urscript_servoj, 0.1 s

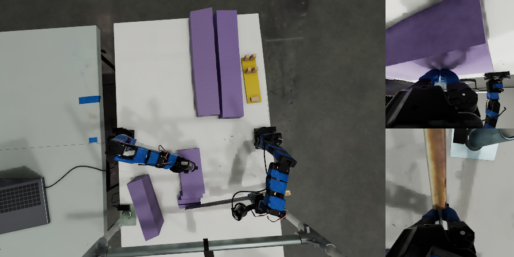R joints -69 21 -25 86 30, -261 -241 90, -13 5 -99, -98 -17 12, 2. L joints 20 14 16 13 93, -104 18 70, -26 -69 -68, 93 -36 0, 0. Camera 5 4 717, 7 0 -100, -1 -100 0
servoj([-1.2093, 0.3597, -0.4415, 1.5072, 0.5306]) # right
rq_move(250) # right
servoj([0.3459, 0.2466, 0.2871, 0.2346, 1.6231]) # left
rq_move(255) # left

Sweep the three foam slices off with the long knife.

servoj([-1.2055, 0.3743, -0.3879, 1.4529, 0.5391]) # right
rq_move(255) # right
servoj([0.3439, 0.2594, 0.3143, 0.2410, 1.6232]) # left
